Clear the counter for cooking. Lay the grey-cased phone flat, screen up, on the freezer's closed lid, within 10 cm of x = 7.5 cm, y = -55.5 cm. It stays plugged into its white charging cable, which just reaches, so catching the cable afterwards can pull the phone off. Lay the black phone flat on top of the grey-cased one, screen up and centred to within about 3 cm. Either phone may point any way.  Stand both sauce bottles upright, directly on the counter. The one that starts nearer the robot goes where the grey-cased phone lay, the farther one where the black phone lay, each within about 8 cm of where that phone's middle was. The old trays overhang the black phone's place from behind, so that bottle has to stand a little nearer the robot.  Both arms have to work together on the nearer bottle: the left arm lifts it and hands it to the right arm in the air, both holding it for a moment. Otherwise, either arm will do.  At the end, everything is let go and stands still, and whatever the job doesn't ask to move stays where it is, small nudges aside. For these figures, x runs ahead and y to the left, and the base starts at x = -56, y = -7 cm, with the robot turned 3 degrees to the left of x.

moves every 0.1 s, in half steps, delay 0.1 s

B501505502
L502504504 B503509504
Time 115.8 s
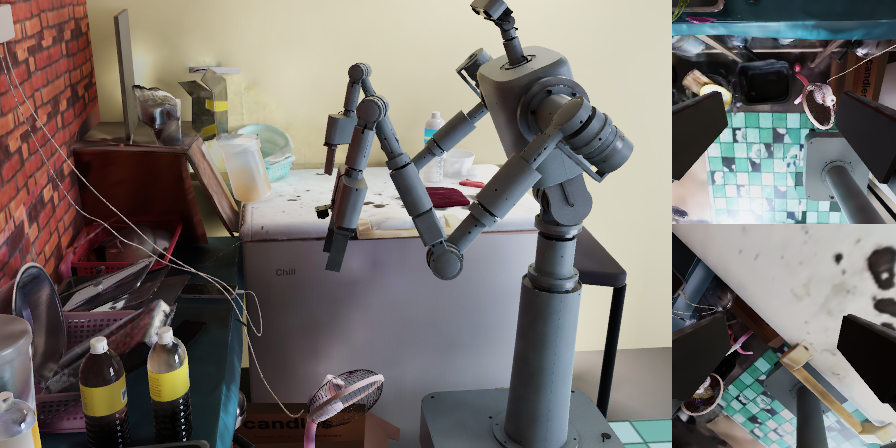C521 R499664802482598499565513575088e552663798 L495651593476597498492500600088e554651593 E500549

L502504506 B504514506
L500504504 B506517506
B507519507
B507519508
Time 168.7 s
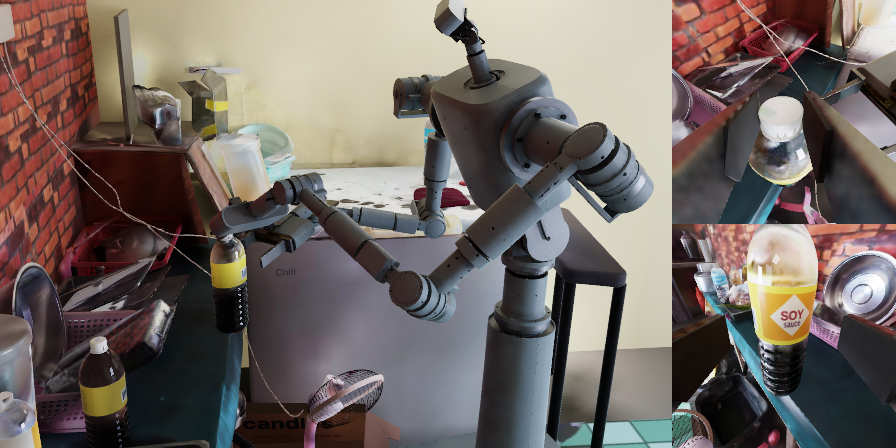C521 R442678660447521418416500554088e567684739 L432657648451554569581499558033e531641536 E471549

hold
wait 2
R494498489
R486500480
R484498476 Le517528529
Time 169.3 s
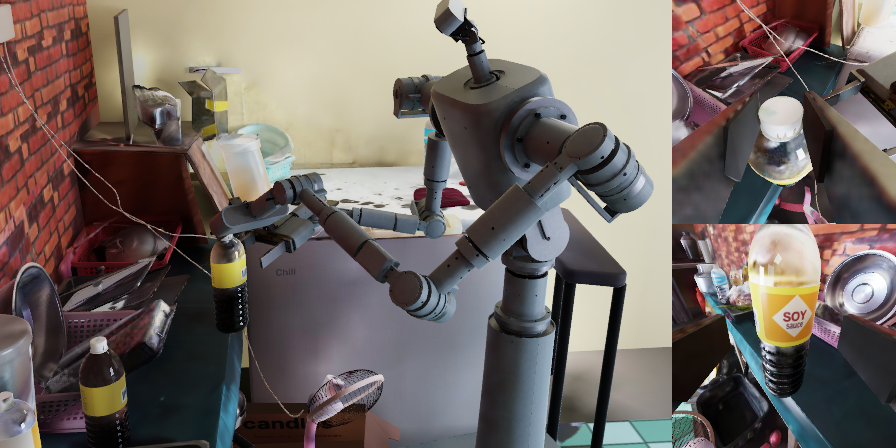C521 R441678659447521418416500555088e567684739 L432657648451554569581499558033e532642537 E471549

R485498474 Le521534537
R485498474
R486498476
R488498478
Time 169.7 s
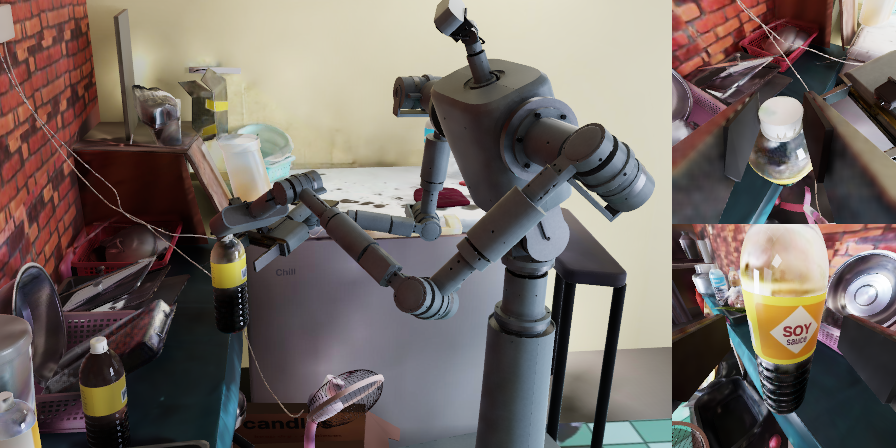C521 R438678654447521418416500555088e563685735 L432657648451554569581499558033e534646541 E471549

R486500478 Le509512515
R484500478 Le509514517
R484498476
R486500476
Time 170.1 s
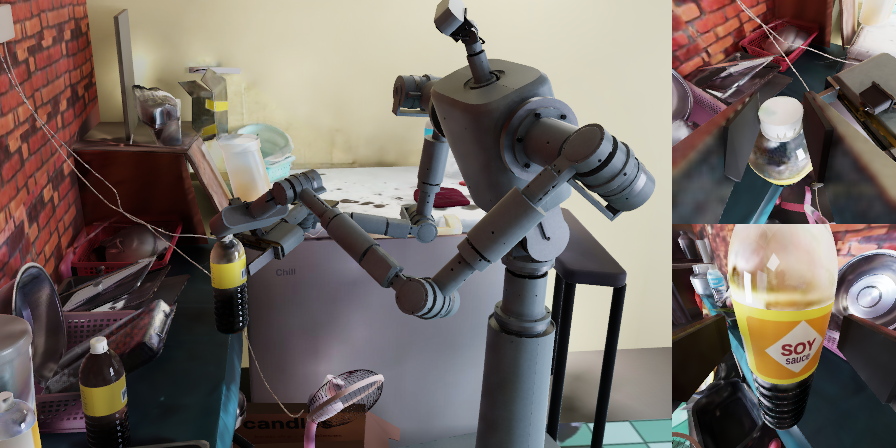C521 R435679649447521418416500555088e560685732 L432657648451554569581499558033e535647543 E471549

R488500476
R488498478
R489498482
R489500486
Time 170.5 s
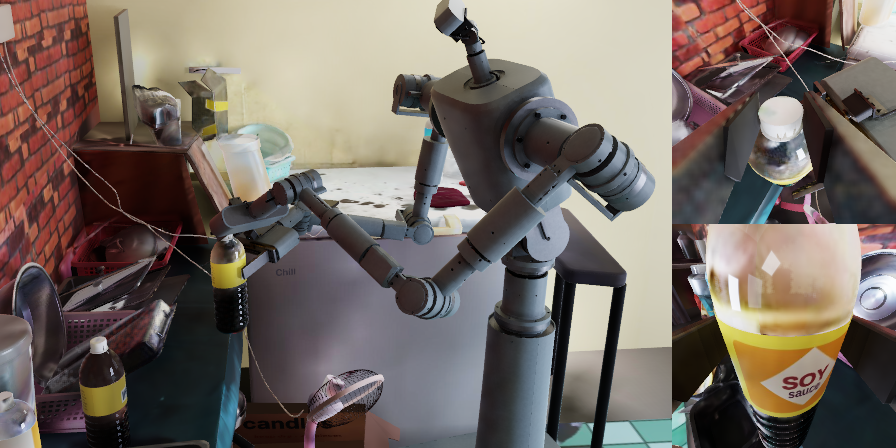C521 R432679644447521418416500555088e557685729 L432657648451554569581499558033e535647543 E471549

R495500493498500502470
R500498498500500502470
R500500500500500500485
R500498500500500500486
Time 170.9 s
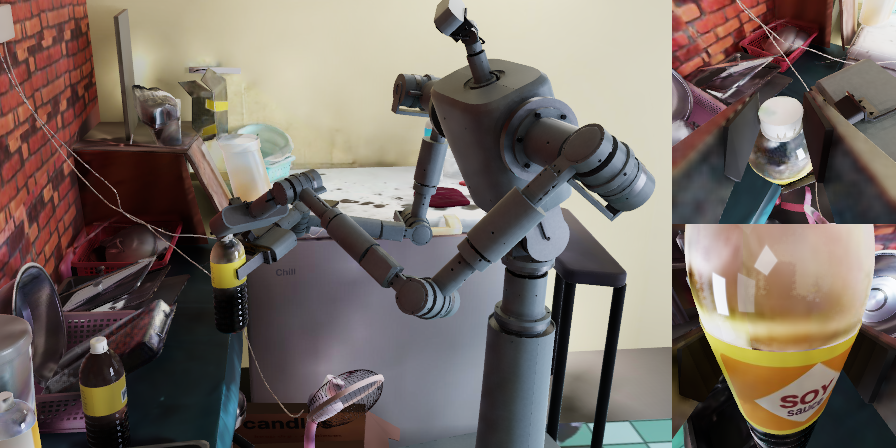C521 R431679643446520418416500555073e556685728 L432657648451554569581499558033e535647543 E471549

R500500498500500500486
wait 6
L500498498500500500521
L500498498500500500521
L500498500500500500512
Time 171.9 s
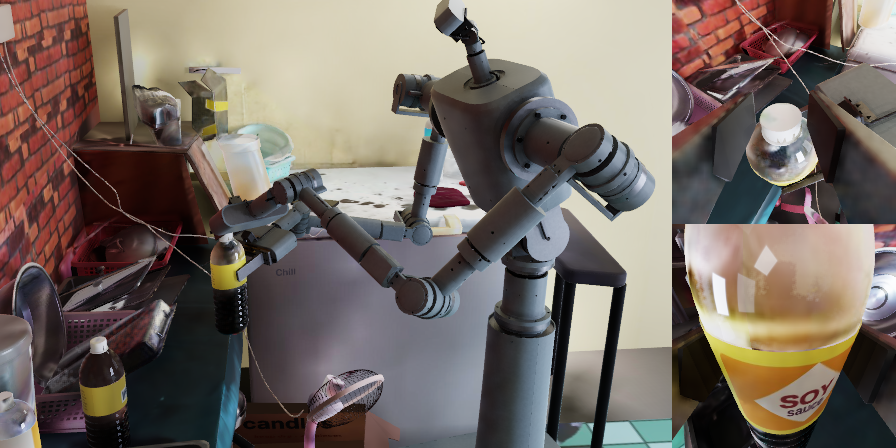C521 R431681643447521418416500555073e556685727 L432655648451553569581500558047e535647543 E471549

R500494500
hold
hold
L503498495500498500536
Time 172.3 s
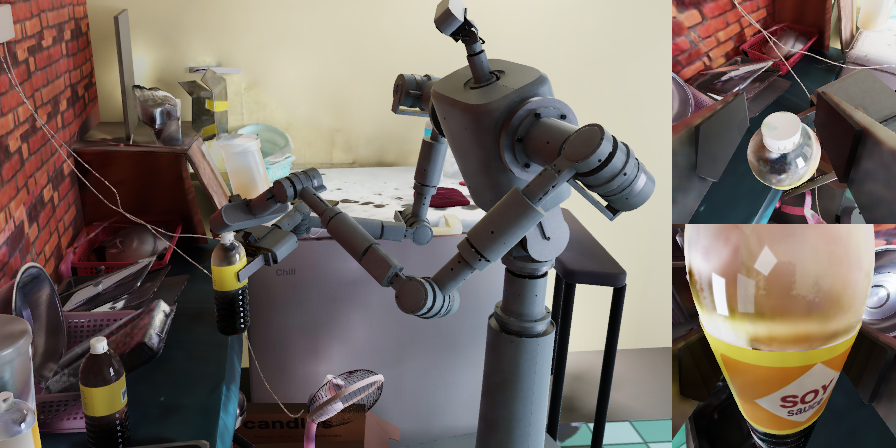C521 R432681643447521418416500554073e556685728 L432655648451552570581500558053e535647543 E471549

L505490493500498500536
L503486493500500500518
L503490493
L503490493
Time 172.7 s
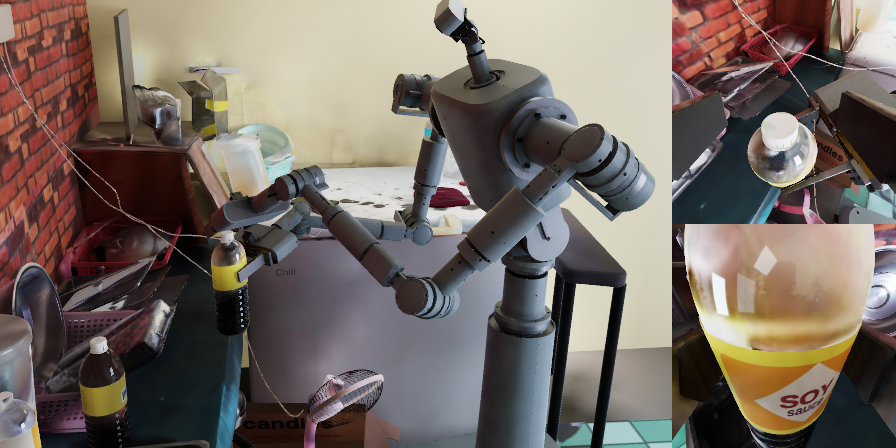C521 R432681643447521418416500554073e556685728 L433653648450552569581499559089e535647543 E471549

L503492493
L503492495
L503492495
L501494496
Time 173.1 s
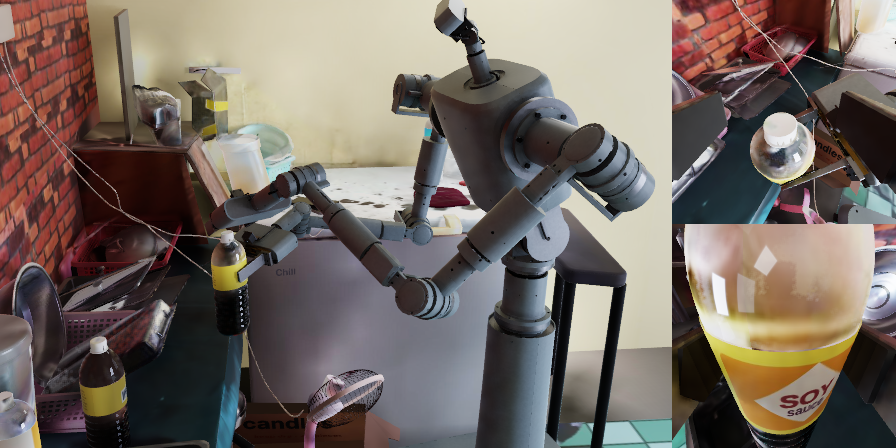C521 R432681643447521418416500554073e556685728 L433651647451552569581499559089e535647542 E471549

L501494496
L503494495
L503496495e505504505
L502498498e503504506
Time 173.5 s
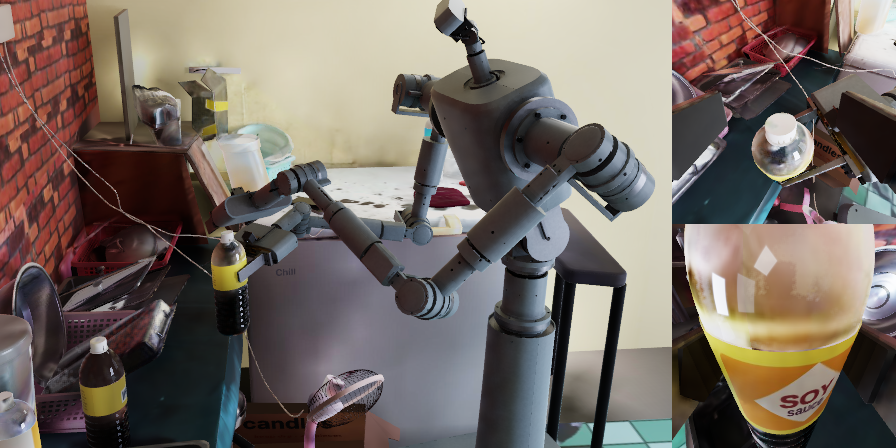C521 R432681643447521418416500554073e556685728 L433650646450552569581499559089e534647541 E471549

L500496498
L502496498
L502496498
L502496498
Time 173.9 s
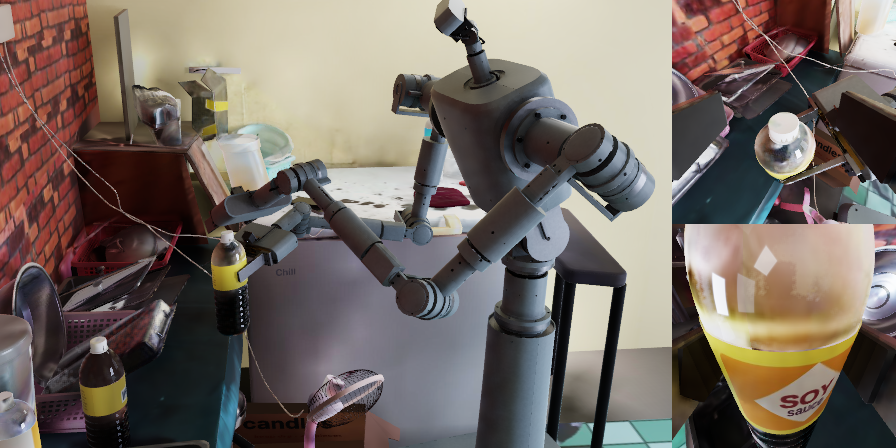C521 R432681643447521418416500554073e556685728 L434649645450552569581499559089e535647542 E471549

L502496498
L502496498
L502496498
L501496496
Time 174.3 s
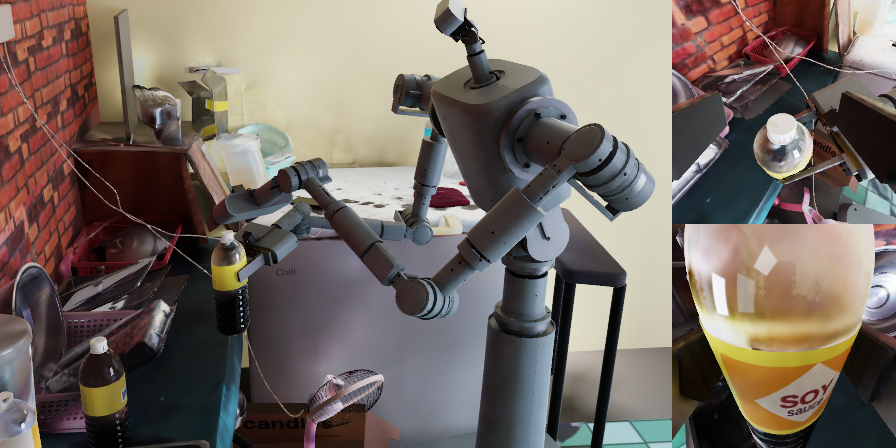C521 R432681643447521418416500554073e556685728 L434648645450552569581499559089e535647542 E471549

L501496496
hold
hold
hold
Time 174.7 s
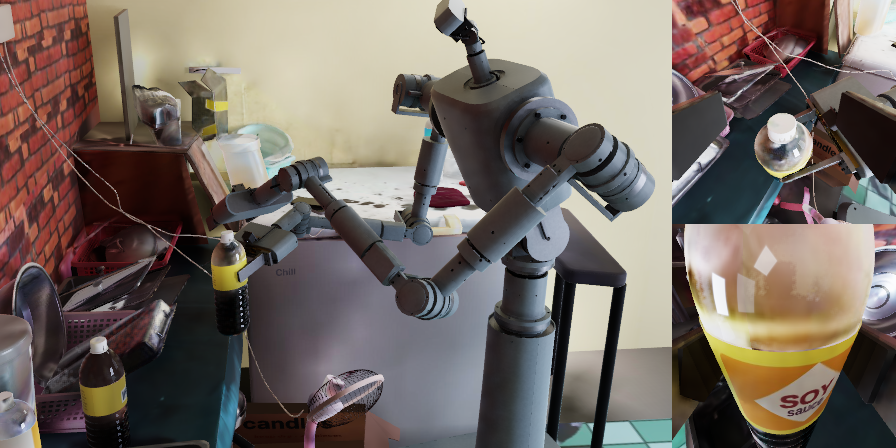C521 R432681643447521418416500554073e557685729 L434648645450552569581499559089e535647541 E471549

hold
R494510536499506496490e509500519
R481534633500524490490e540498564
R475552742502542487490e573490613
R486546803506550487490e594474646
R504520803509548490490e592456651
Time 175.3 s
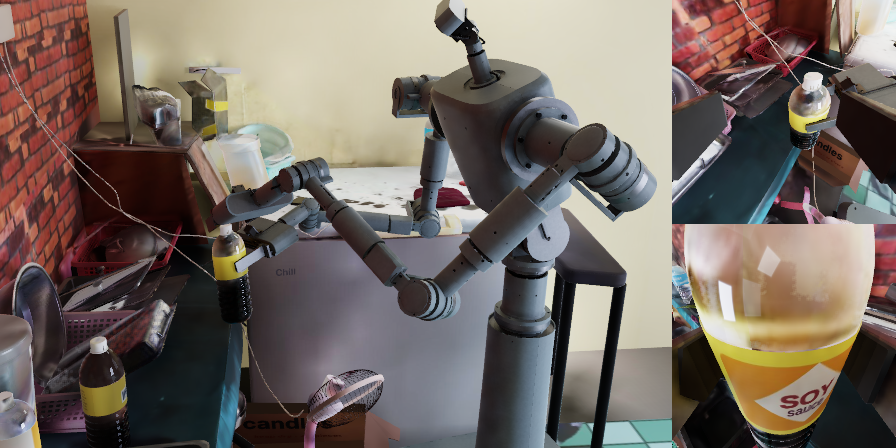C521 R427687678432525431430506571072e566683743 L434648643450552569581499559089e535647541 E471549

R512488750508538497490e577448629
R515484650506520499490e547460583
R508492556504506499490e516484532
R501500508
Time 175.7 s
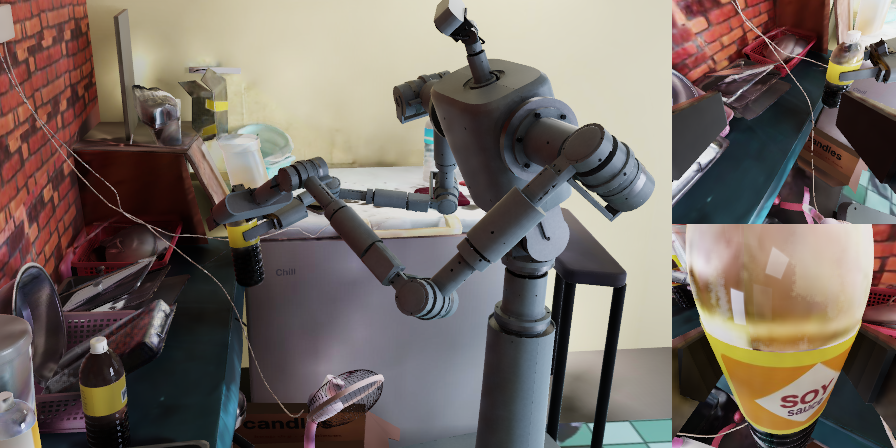C521 R429685722418529451449504586072e580675766 L434648645451552569581499558089e534647541 E471549

hold
hold
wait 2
R467506510499508504490e484512480
R403522527500526512490e448534434
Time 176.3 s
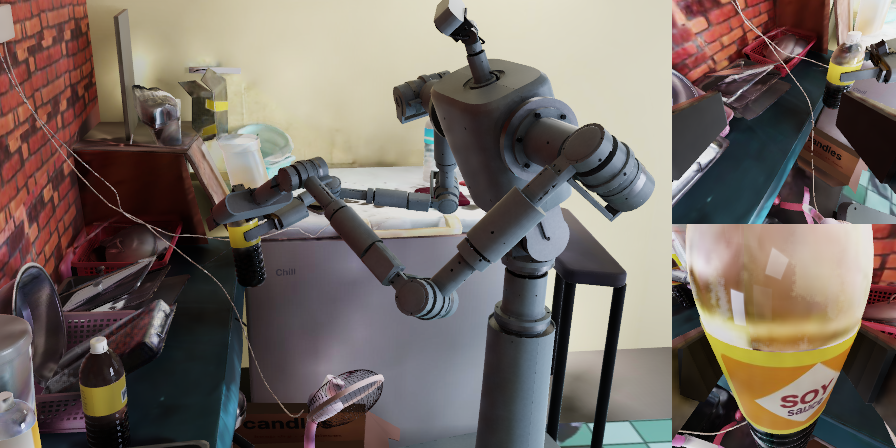C521 R430686723418530451449504586072e580675766 L434648645451552569581499558089e534647541 E471549

R368532525501534516490e422544402
R399526506498524513490e435530418
R458510493499510504490e471512463
R491500494
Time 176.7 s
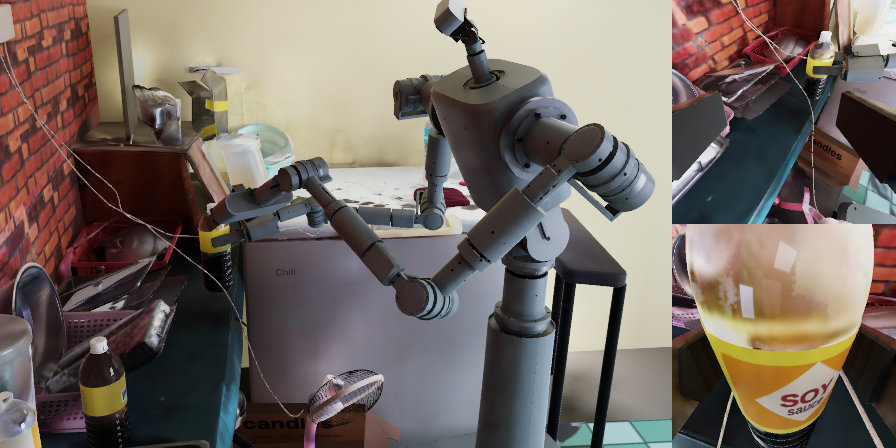C521 R407691727408521468467500595072e568682751 L434648644450552569581499559089e535647541 E471549

hold
hold
hold
R500510500
R500518500
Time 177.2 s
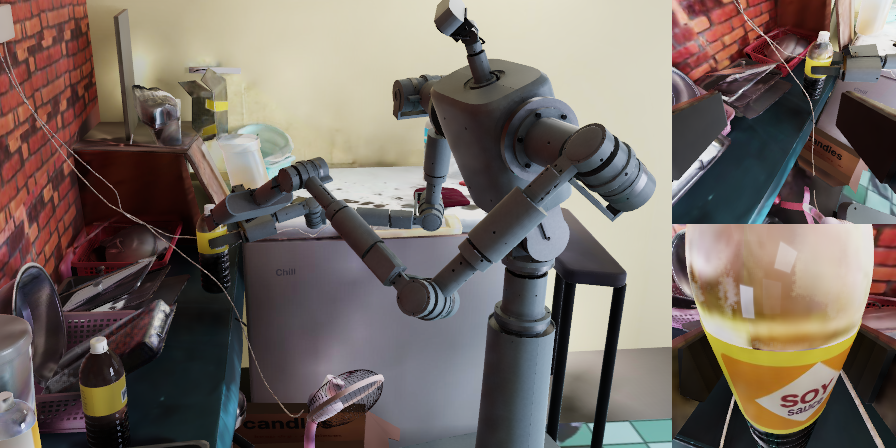C521 R406691726407521469468500595072e567682750 L434648644450552569581499559089e535647541 E471549

R500520498
R500520500
R502516500
R500510498
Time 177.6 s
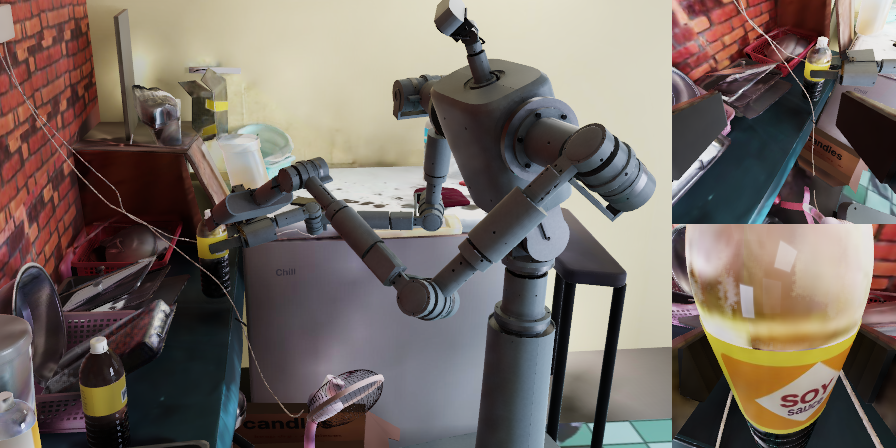C521 R406695726407521469468500595072e567682749 L434648644450552569581499559089e535647541 E471549

R500510498
R500510500
R500506500500500500516
R500502500500500500516
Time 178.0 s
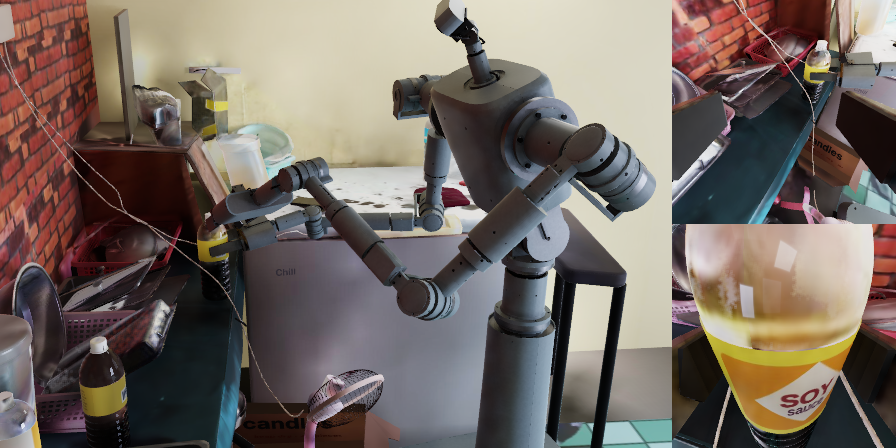C521 R406697726407521469468500595076e567682749 L434648644450552569581499559089e535647541 E471549

R500498498500500500509
hold
hold
hold
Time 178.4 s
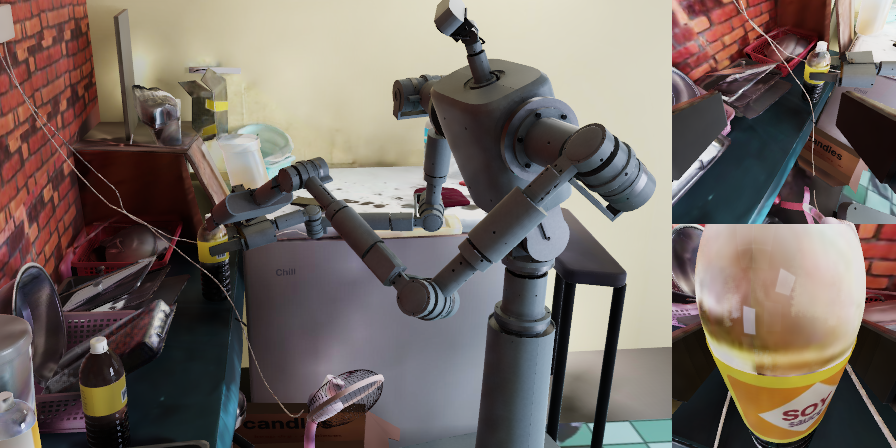C521 R406696726407520469468500595088e567682749 L434648644450552569581499559089e535647541 E471549

R511498504
R519490507
R523488506
R524488508
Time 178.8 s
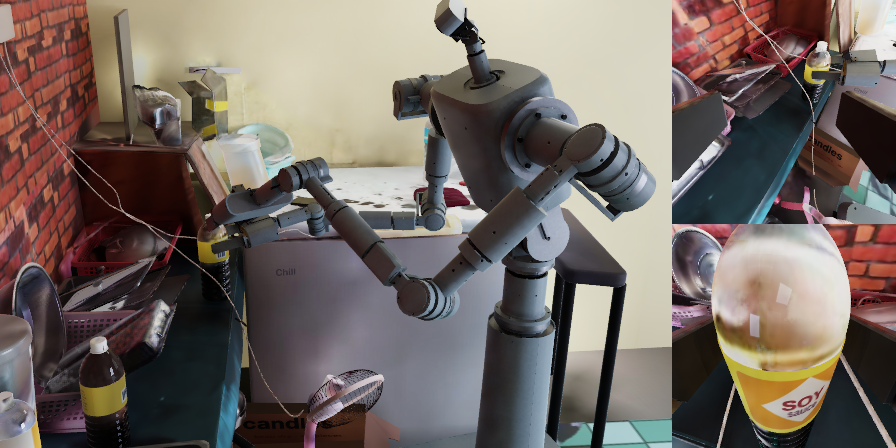C521 R408694727407520469468500595088e569682750 L434648644450552569581499559089e535647541 E471549

R524488508
R521490506
R519486507
R517482507
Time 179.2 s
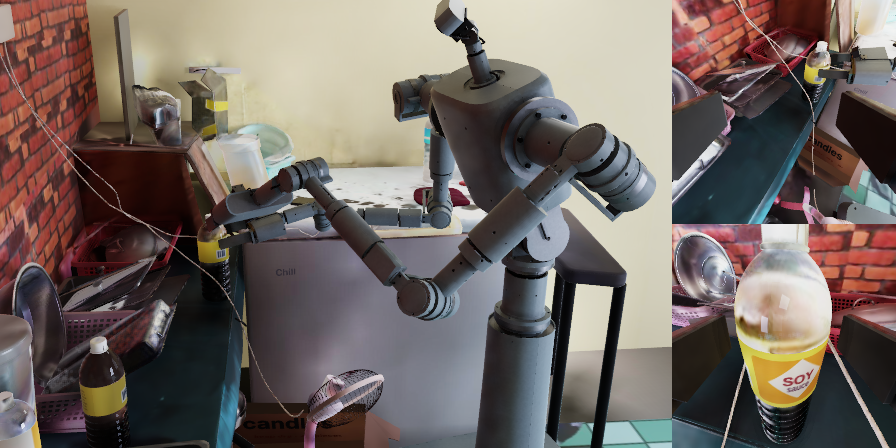C521 R413691728407520469468500595088e574681752 L434648644450552569581499559089e535647541 E471549

R517480507
R517480505
R517480507
R515482506
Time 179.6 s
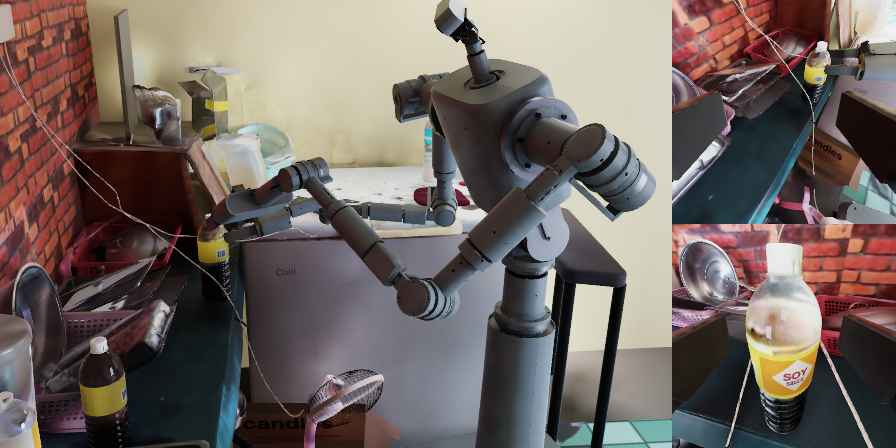C521 R417687730407520469468500595088e577680753 L434648644450552569581499559089e535647541 E471549

R513482504
R513478504
R511476504
R511476504
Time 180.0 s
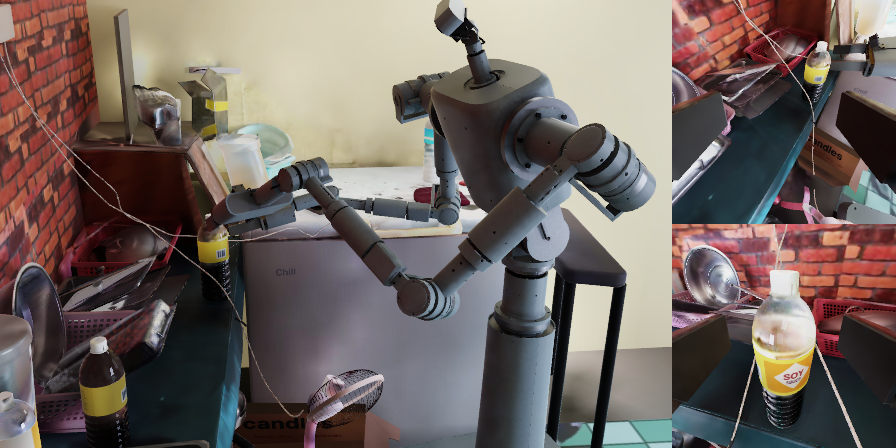C521 R420682730407520469468500595088e580679754 L434648644450552569581499559089e535647541 E471549

R511474504
R511478504
R505488503
hold
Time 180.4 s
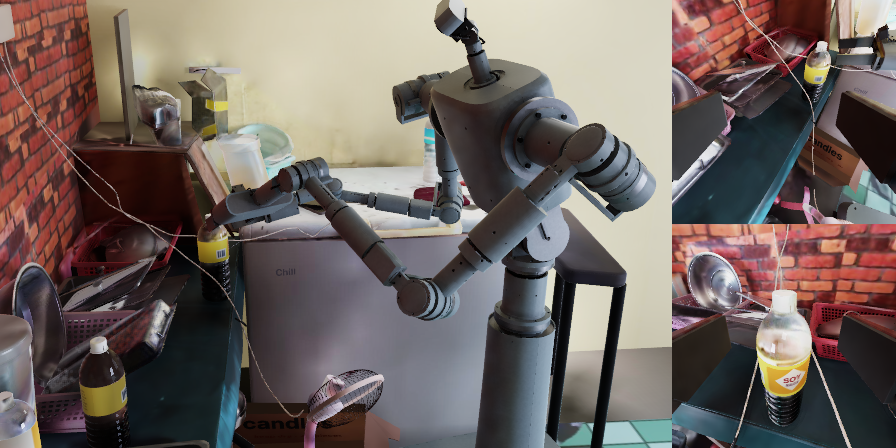C521 R422677731407520469468500595088e581679755 L434648644450552569581499559089e535647541 E471549

hold
hold
L483498485503496504500e504504497
L439496441509484507500e515518495
L390498381516468511500e527530493
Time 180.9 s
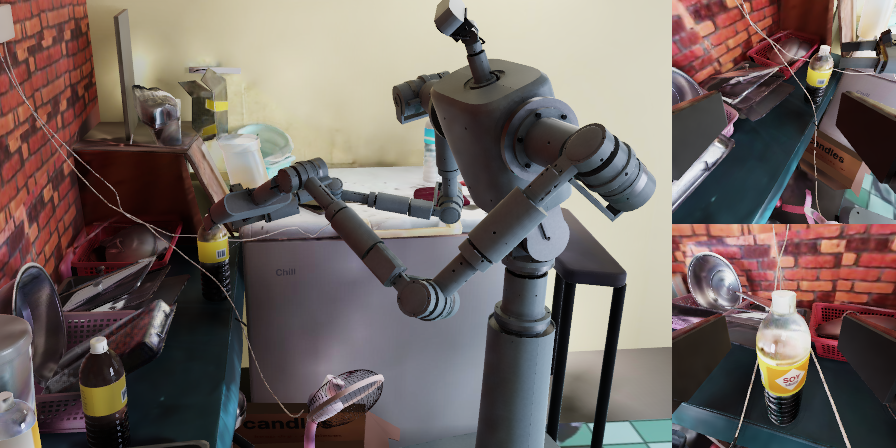C521 R422677731407520469468500595088e581678755 L431646641447550569579499561089e536648540 E471549

L361514319521454515500e539542489
L360538266519446515500e549550488
L383562232513442516500e553550491
L420582226506444513500e556548492
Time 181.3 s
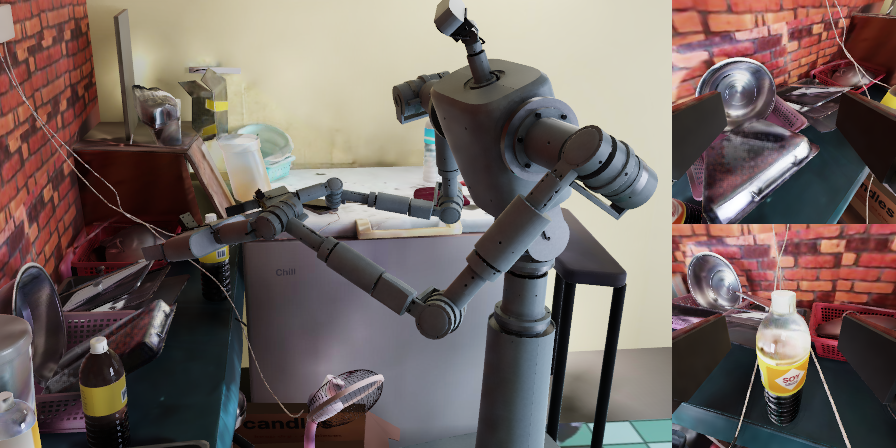C521 R422677731407520469468500595088e581678755 L402650598420533551553498585089e544656538 E471549

L459590247502450510500e552542495
L486580300499462506500e542532497
L500552380500478502500e524518498
L502522455500492500500e510506500
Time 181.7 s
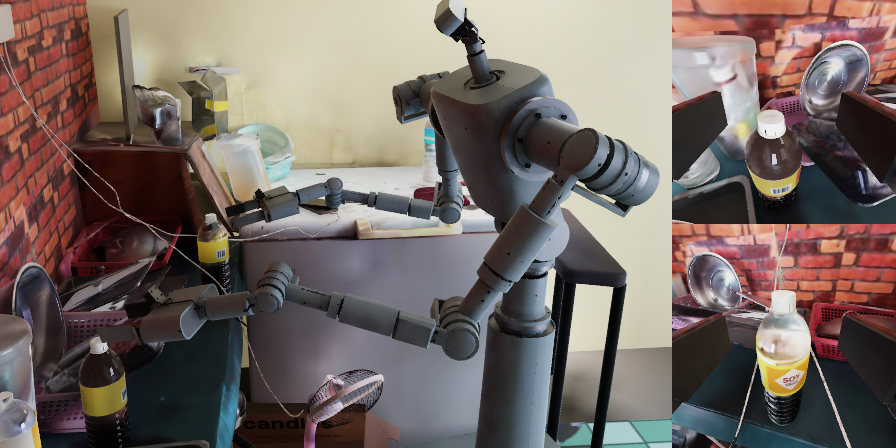C521 R422677731407520469468500595088e581678755 L394667550406526522522499597089e554664537 E471549

L501504492
hold
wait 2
L493506507
L484510513
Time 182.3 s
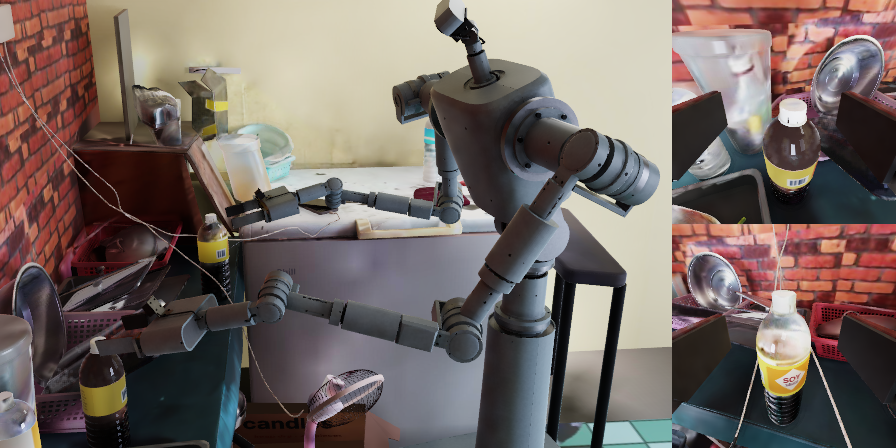C521 R422677731407520469468500595088e581678755 L394669546405526520520500598089e554665537 E471549

L480512514
L480512514
L482510513e486486488
L479508510500500500465e483484483
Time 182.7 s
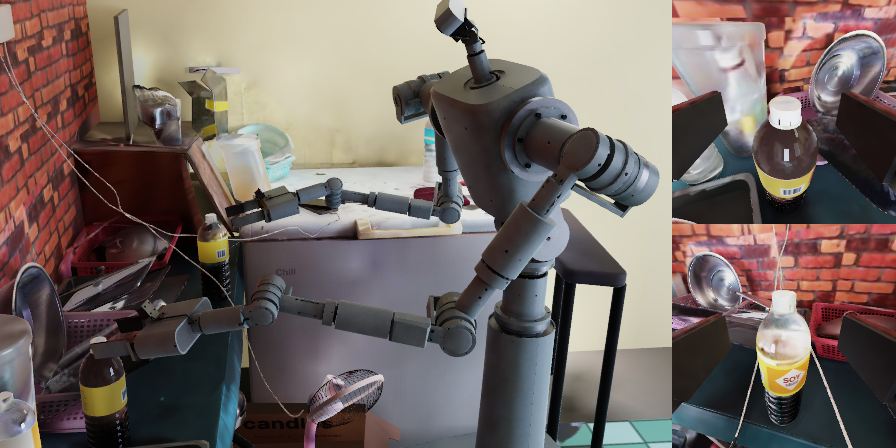C521 R422677731407520469468500595088e581678755 L390672550406526520520499598089e552663539 E471549

L477512508498500500465
L477508506500500500482
L481508505
L481506505
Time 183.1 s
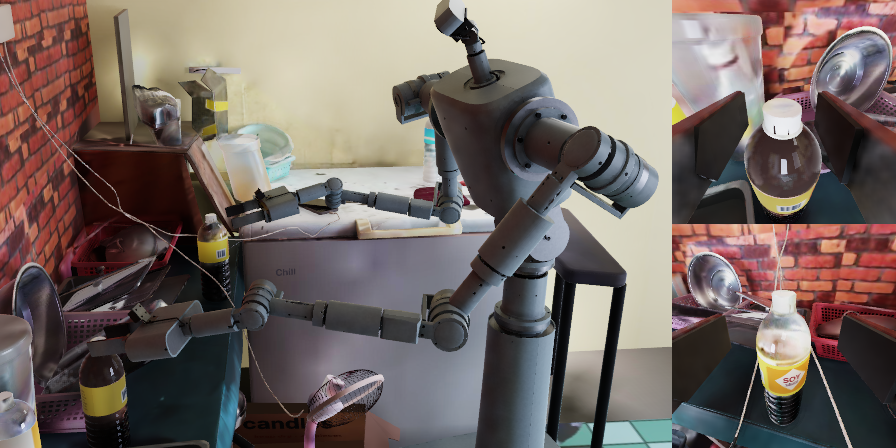C521 R422677731407520469468500595088e581678755 L385674551405526520520499598053e548660537 E471549

L485506505
L494500503500500500465e494492489
L500498500500500500465e500498488
L500498498498500500482
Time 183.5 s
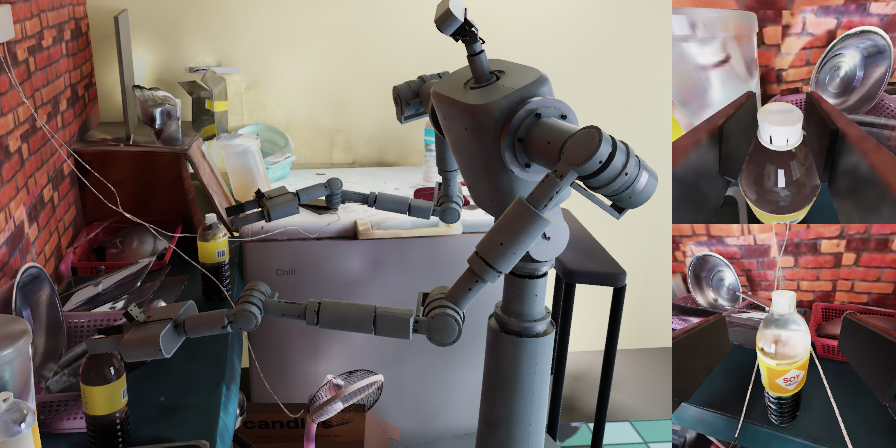C521 R422677731407520469468500595088e581678755 L383675553405526520520499598036e546657537 E471549

L500500500498500500485
L500500500500500500485
L500498500500500500485
L502486500
L504476497
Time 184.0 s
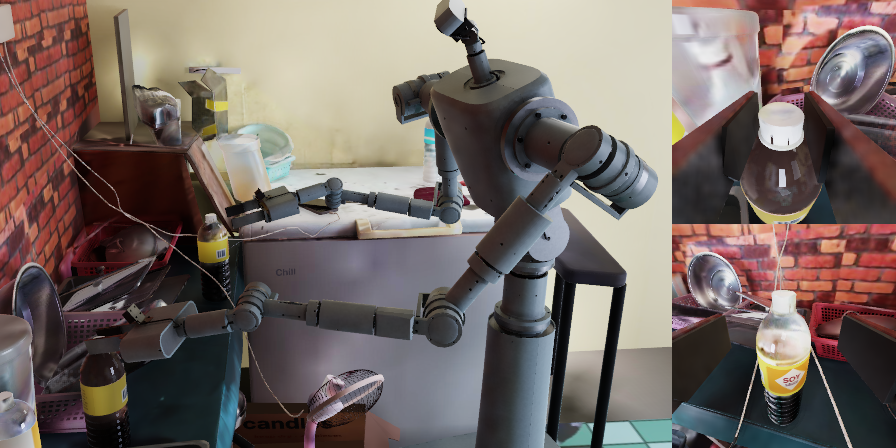C521 R422677731407520469468500595088e581678755 L383675552406526520520498598034e546657536 E471549

L506470497
L506468499
L504466499e503500483
L504468499e503498479
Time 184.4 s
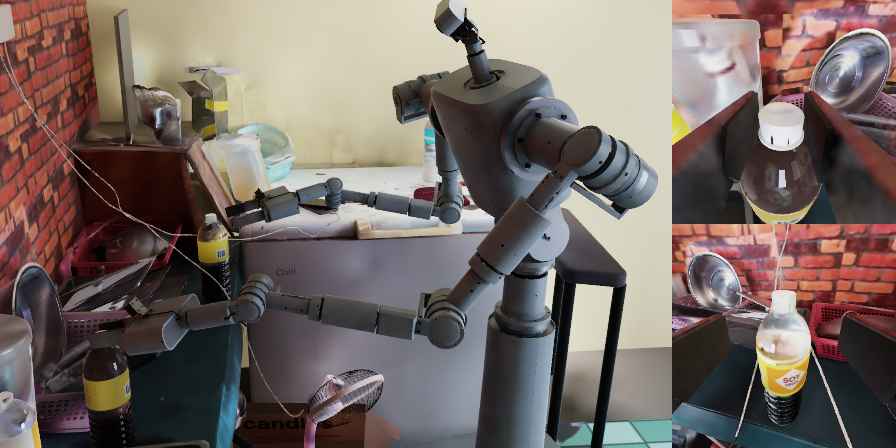C521 R422677731407520469468500595088e581678755 L384671552406528520520499598034e547658536 E471549

L504480497
L500490498
L500496500
L500496500
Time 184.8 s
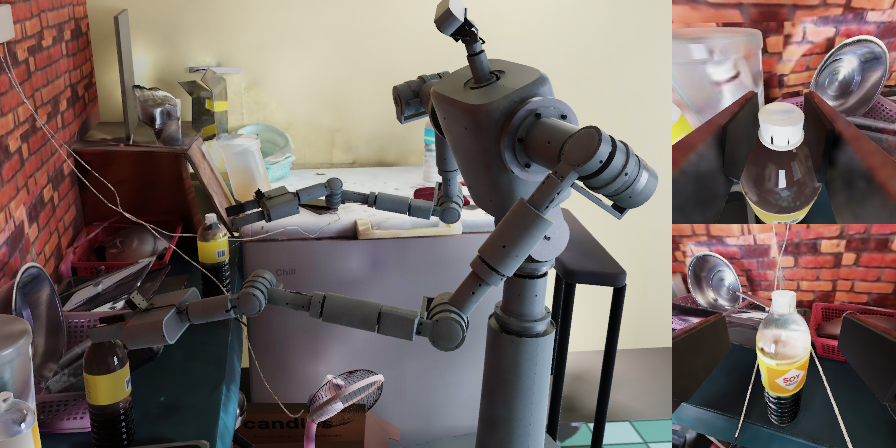C521 R422677731407520469468500595088e581678755 L385669551406528519520499598034e547658534 E471549

L498494500
L498494500
L500494498
L500492500
L498494500
L498494500
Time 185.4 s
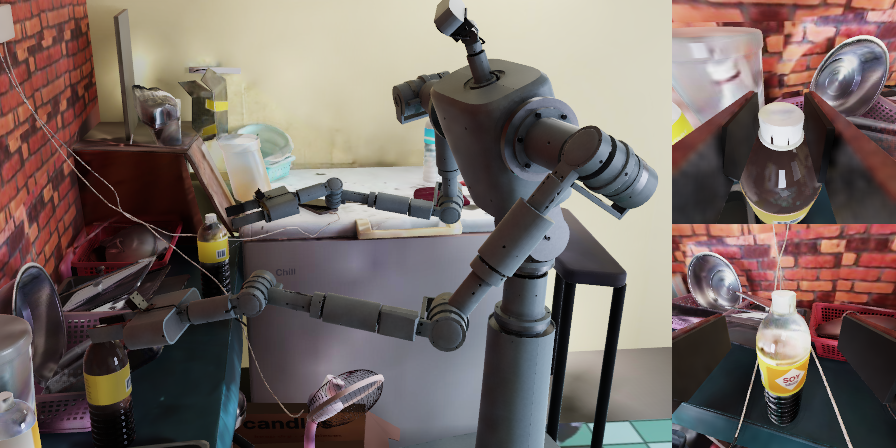C521 R422677731407520469468500595088e581678755 L385669551406528519520499598034e547658534 E471549

L500494500
L500494500
L498494500
L498494498
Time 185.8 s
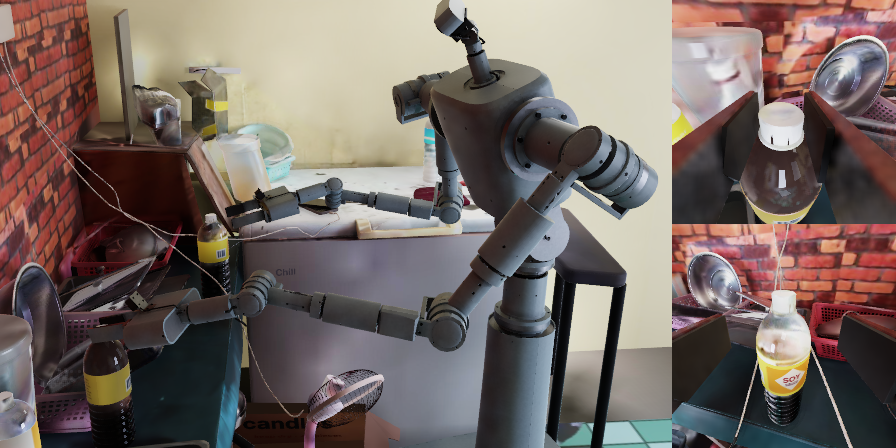C521 R422677731407520469468500595088e581678755 L385669551406528519520499598034e547658534 E471549

L500494500
L500492500
L498494500
L498494500
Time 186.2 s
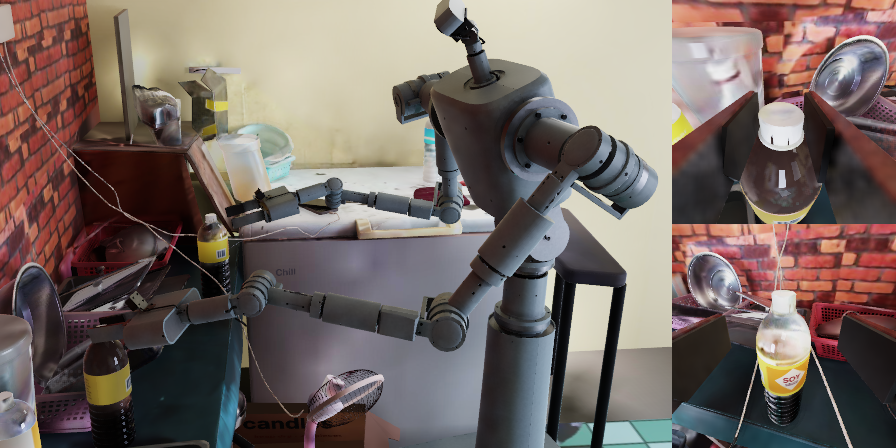C521 R422677731407520469468500595088e581678755 L385669551406528519520499598034e547658534 E471549

L500494500
L500494500
L500494500
L498494500
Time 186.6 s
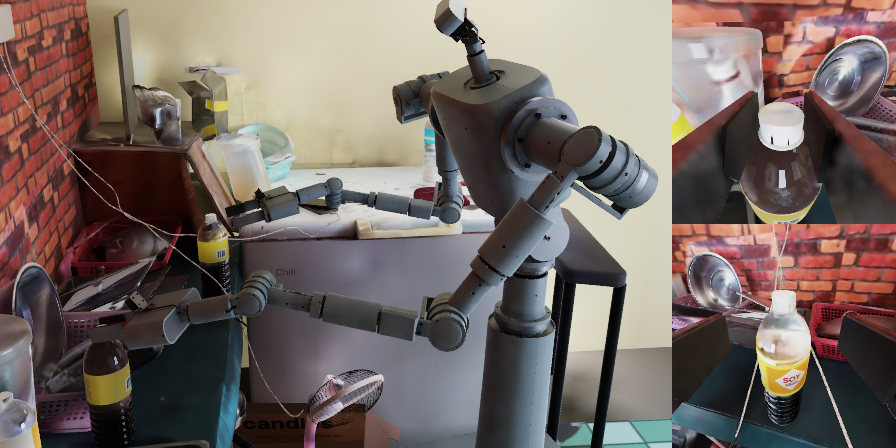C521 R422677731407520469468500595088e581678755 L385669551406528519520499598034e547658533 E471549

L502492500e501500494
L512486500498502498490e508504488
L527478502e515510483
L541470505499502496490e525518478
L556468509499502494490e530520473
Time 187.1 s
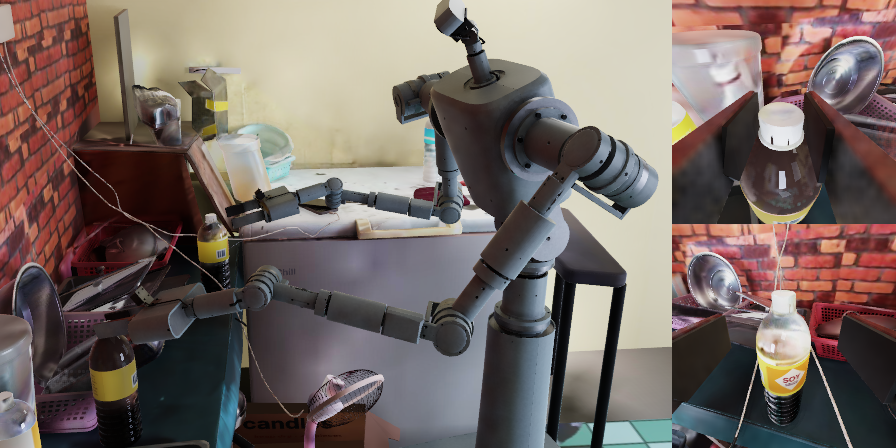C521 R422677731407520469468500595088e581678755 L389666552407530520521499598034e550660531 E471549

L569464511497502494490e537522467
L582466514497502492490e541522465
L592466517499500492490e545522464
L598466516501500494490e546520464
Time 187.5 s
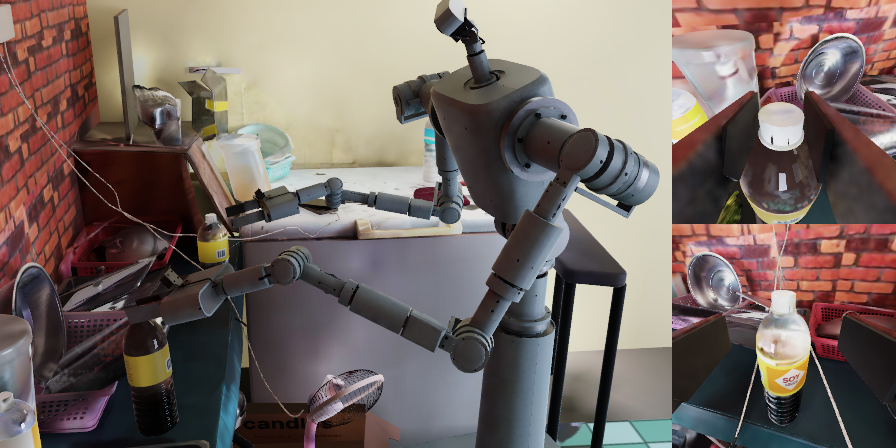C521 R422677732407520469468500595088e581678755 L405659554409536521522499598034e557664524 E471549

L600472515501500494490e545518466
L600476513501498494490e541516469
L591478511501498494490e538512471
L579482509501498494490e530508476
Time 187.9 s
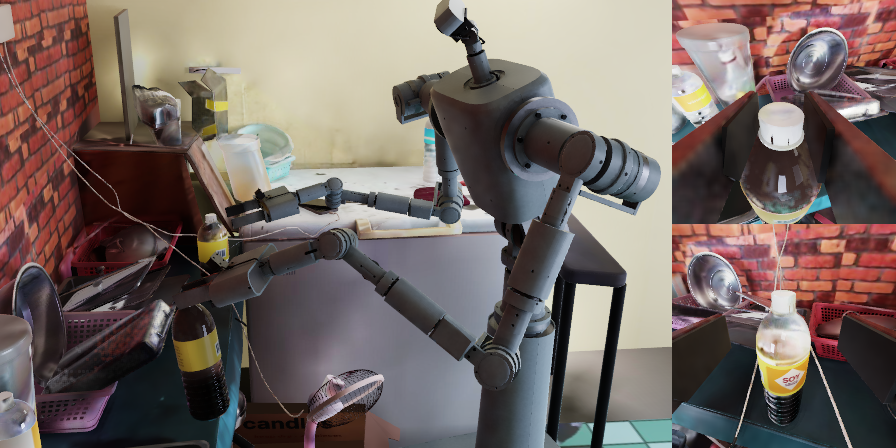C521 R422677731407520469468500595088e581678755 L427654558411542520521497598034e566668517 E471549

L560484506e524506484
L533488504502500500490e514504489
L512494500e505500495
L502496498
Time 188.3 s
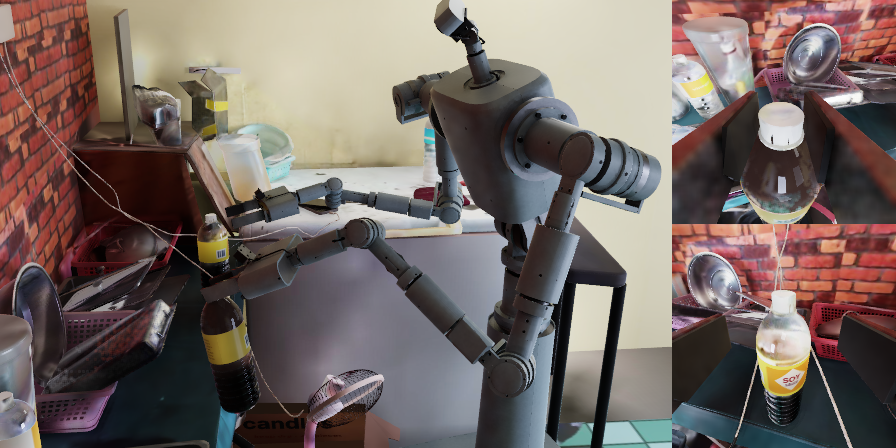C521 R422677731407520469468500595088e581678755 L438652559412544520520496598034e571669514 E471549

hold
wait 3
L496500511500502500490e494498503
L483508542500510500490e483496509
L470518584502520500490e470490517
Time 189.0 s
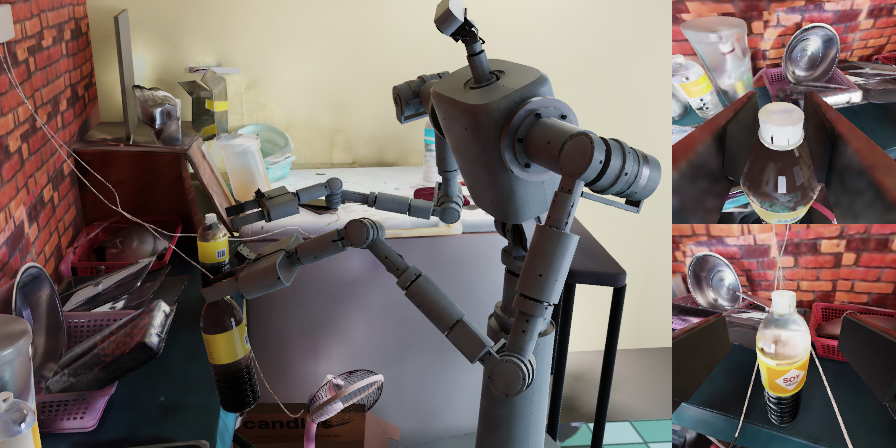C521 R422677731407520469468500595088e581678755 L437653561413544521522496598034e570669515 E471549

L460526621502526500490e458486527
L455530650504532501490e445480536
L454530672506536501490e438472541
L458530682506536501490e431466548
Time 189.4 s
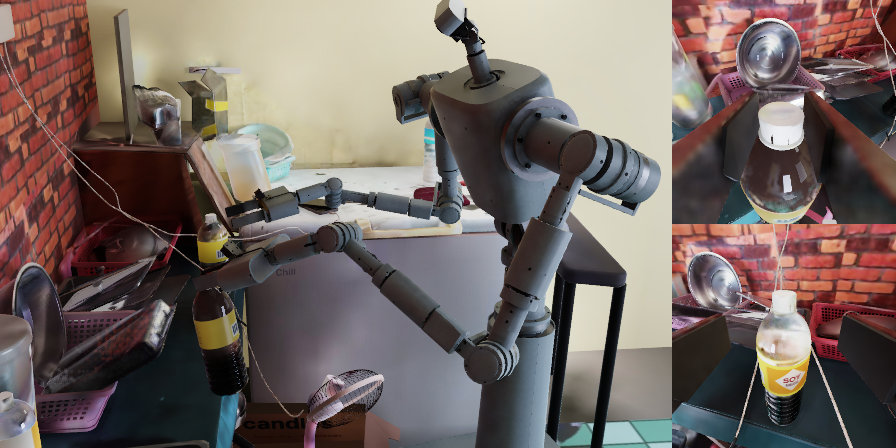C521 R422677731407520469468500595088e581678755 L428659589419543541542494590034e560666521 E471549

L463526685507536503490e428460553
L470524680505532505490e428452555
L471522665505528505490e431448556
L472518647505524507490e435444560
